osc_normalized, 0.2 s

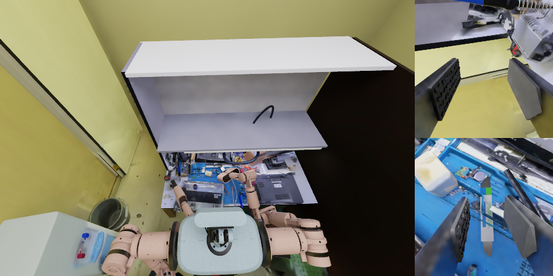R 513 -71 58, 50 34 -80, 54 -84 -1, 35. L 389 283 156, 82 49 -28, -29 -5 -96, 50. Camera -66 37 1241, 63 -1 -78, -3 -100 -1

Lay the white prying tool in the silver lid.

[-0.024, -0.009, -0.058, -0.004, 0.007, -0.014, 0.14, 0.000, 0.000, 0.000, 0.000, 0.000, 0.000, -0.21]
